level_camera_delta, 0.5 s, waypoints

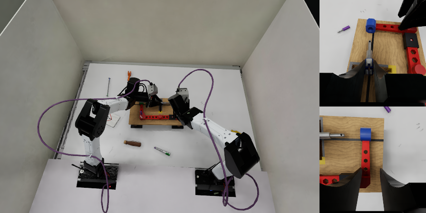R 116 869 431, 4 73 69, 100 -6 1, 35. L 6 882 498, 96 26 4, 6 -4 -100, 16. Camera 984, 0 88 47, 100 0 0

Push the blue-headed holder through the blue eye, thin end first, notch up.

R487490502505501508501 L503487498507505495484
